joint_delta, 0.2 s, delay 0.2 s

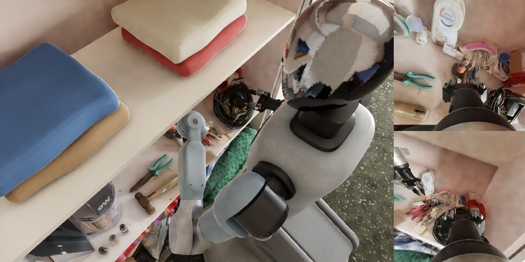R joints -88 7 -14 123 25 23 60, 351 -317 170, 97 8 -25, 16 -92 35, 42. L joints 38 -76 13 -105 -95 27 -75, 480 -39 88, 49 -26 -83, 14 -92 37, 37. Camera -46 445 1124, 37 -42 -83, -75 -66 0

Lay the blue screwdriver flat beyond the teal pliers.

R500500500500500500500501 L371464585628446569558501
